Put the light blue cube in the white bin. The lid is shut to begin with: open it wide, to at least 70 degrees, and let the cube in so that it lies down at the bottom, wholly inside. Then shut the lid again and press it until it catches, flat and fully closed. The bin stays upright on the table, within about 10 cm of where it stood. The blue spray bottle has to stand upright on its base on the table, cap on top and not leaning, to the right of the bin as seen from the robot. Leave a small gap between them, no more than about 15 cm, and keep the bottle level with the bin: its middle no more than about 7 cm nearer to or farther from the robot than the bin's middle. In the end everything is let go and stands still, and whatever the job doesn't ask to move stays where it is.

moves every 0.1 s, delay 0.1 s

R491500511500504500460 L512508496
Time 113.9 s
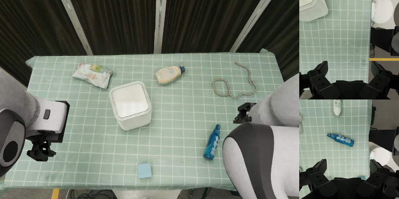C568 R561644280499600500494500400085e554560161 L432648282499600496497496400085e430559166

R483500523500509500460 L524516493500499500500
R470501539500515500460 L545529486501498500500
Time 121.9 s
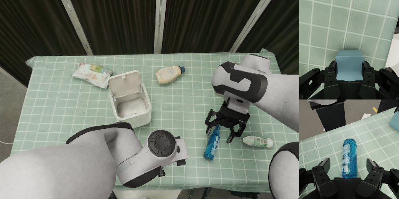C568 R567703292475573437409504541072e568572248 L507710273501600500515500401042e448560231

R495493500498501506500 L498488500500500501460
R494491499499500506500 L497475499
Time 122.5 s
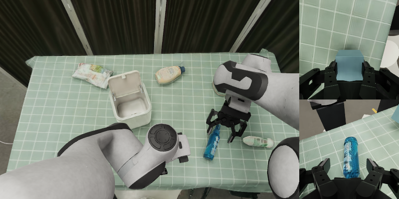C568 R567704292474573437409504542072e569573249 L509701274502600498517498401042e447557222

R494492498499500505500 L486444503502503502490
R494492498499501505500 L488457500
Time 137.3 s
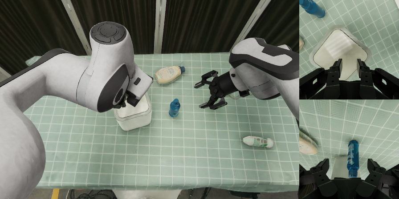C568 R547688331434575493515504401076e574568241 L476662317499600499446499416035e438553214

R503498489496498497500 L412485467500499499540
R503498489496498497500 L413488465500499499537
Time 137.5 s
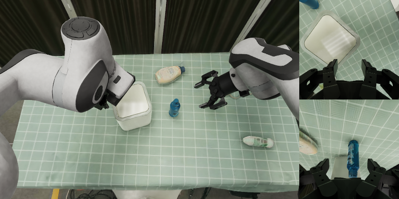C568 R547688331434575493515504401076e574568241 L463658316499600499446498416052e436552208

R503498489496498497500 L422488466501499498528
R503498489496498497500 L430489468502499498519
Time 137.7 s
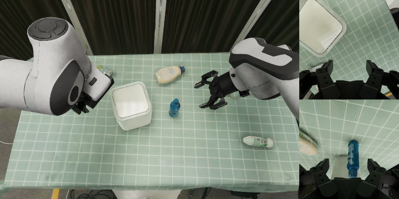C568 R547688330434575493515503401076e574568241 L450656313499600498446498416070e434552202

R503498491496499497500 L446491472502499499510
R502498494497500498500 L459494476
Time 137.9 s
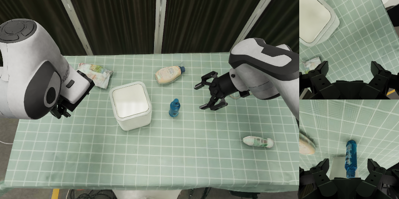C568 R547689329435575491516502401076e574568241 L439654310500600498447499415084e433552198

R501498496 L477498481
R500499497 L489501485
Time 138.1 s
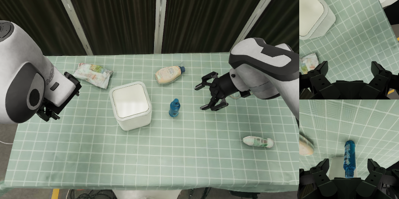C568 R547688329435576490517501401076e573568241 L433652308501600499447500415085e432552195

R500499497 L495502487
R501500498 L497503488
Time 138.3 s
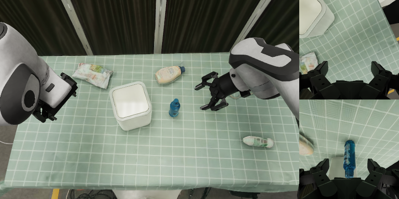C568 R547688328435576490517501401076e573568241 L432652307501600499447500415085e432552193

R501500498 L497502490
R501500498 L497501493
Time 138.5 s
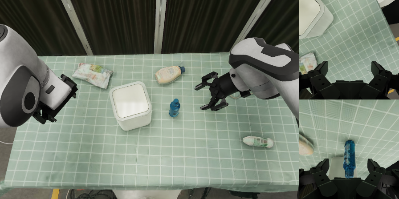C568 R547688328435576490517501401076e573568241 L432653306501600499447499415085e432552193

R500500498 L497501494
R500499498 L497501495
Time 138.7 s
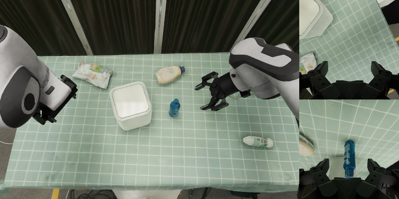C568 R547688328435576490517501401076e573568241 L432653306501600499447499415085e432552192

R500499498 L497501495
L497501495
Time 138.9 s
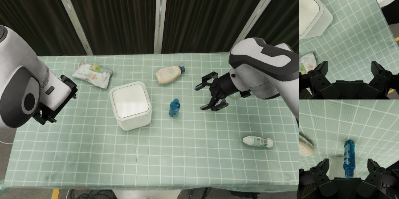C568 R547688328436576489516500401076e573568241 L432653306501600499447499415085e432552192

L497501495
L497501495
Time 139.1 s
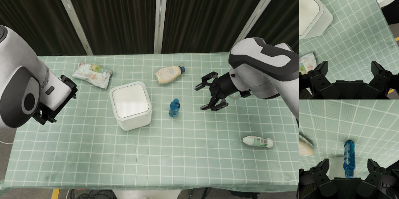C568 R547688328436576489516500401076e573567241 L432653306501600499447499415085e432552192

L498500495
L498500497
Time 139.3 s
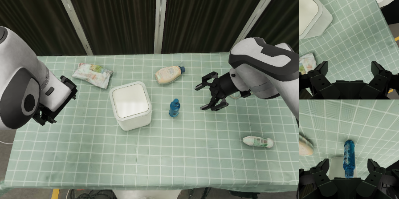C568 R547688328436576489516500401076e573567241 L431653305500600499447499415085e432552192

hold
hold
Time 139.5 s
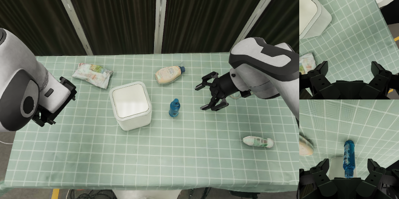C568 R547688328436576489516500401076e573567240 L431653304500600499447499415085e432553191

hold
hold
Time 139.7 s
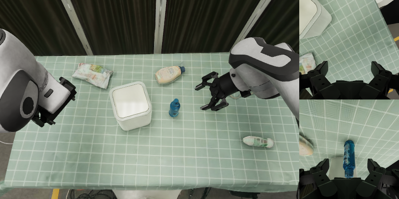C568 R547688328436576489516500401076e573567240 L431653304500600499447499415085e432553190

hold
hold
hold
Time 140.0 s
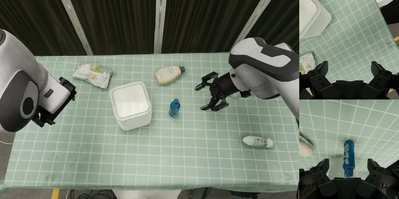C568 R547688328436576489516499401076e573567240 L431653304500600499447499415085e432553190

hold
hold
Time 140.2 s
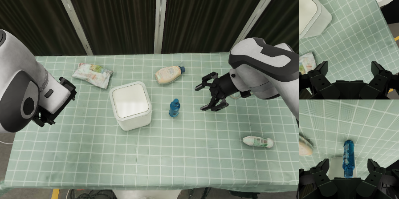C568 R547688328436576489516499401076e573567240 L431653304500600500447500415085e432553190

hold
hold
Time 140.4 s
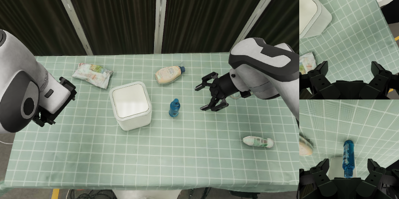C568 R547688328436576489516499401076e573567240 L431653304500600500447500415085e432553190

hold
hold
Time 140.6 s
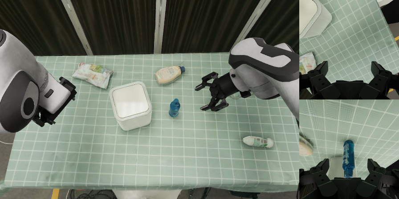C568 R547688328436576489516499401076e573567240 L431653304500600500447500415085e432553190

hold
hold
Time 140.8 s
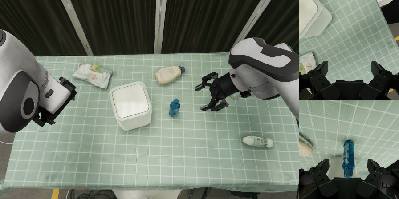C568 R547688328436576489516499401076e573567240 L431653304500600500447500415085e432553190

hold
hold
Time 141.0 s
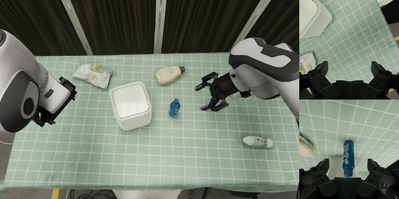C568 R547688328436576489516499401076e573567240 L431653304500600500447500415085e432553190

hold
hold
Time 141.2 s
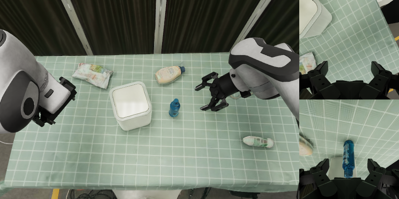C568 R547688328436576489516499401076e573567240 L431653304500600500447500415085e432553190

hold
